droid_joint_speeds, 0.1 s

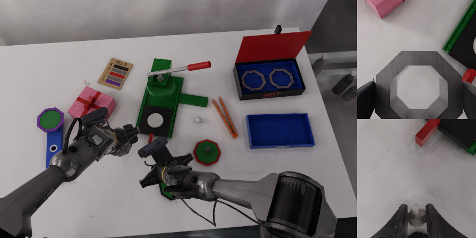R joints 69 106 -55 -40 25 69, 231 36 41, 44 23 -87, 45 -89 0, 17. L joints -34 86 -49 16 38 -64, 294 160 103, 37 -1 -93, 31 -94 13, 82. Camera -3 0 860, 42 -3 -91, -7 -100 0

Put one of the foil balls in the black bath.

[-0.44, -0.22, 0.16, 0.33, -0.03, -0.60, 0.98, 0.06, -0.10, -0.14, -0.60, 0.08, 0.23, 0.33]
